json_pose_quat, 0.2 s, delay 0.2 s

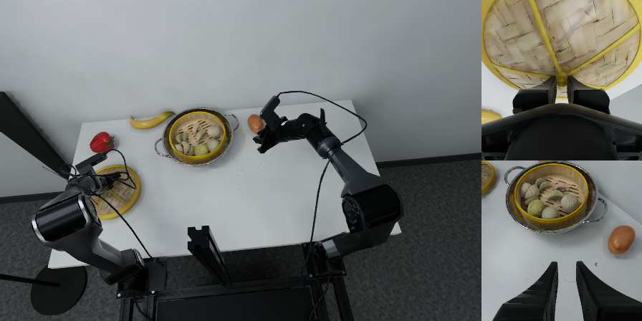R 353 -121 212, 41 53 -74, 78 -63 -2, 19. L 301 436 62, 39 23 -89, -50 86 0, 13. Camera -142 -36 949, 49 -2 -87, -8 -100 -2
{"right": {"position": [0.353, -0.121, 0.212], "rotation": [0.163, -0.843, -0.399, -0.321], "gripper": 0.019}, "left": {"position": [0.301, 0.436, 0.062], "rotation": [0.225, -0.255, 0.939, 0.059], "gripper": 0.013}}

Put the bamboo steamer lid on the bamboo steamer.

{"right": {"rotation": [0.162, -0.844, -0.399, -0.320]}, "left": {"position": [0.313, 0.420, 0.163], "rotation": [0.235, -0.236, 0.941, 0.057], "gripper": 0.000}}
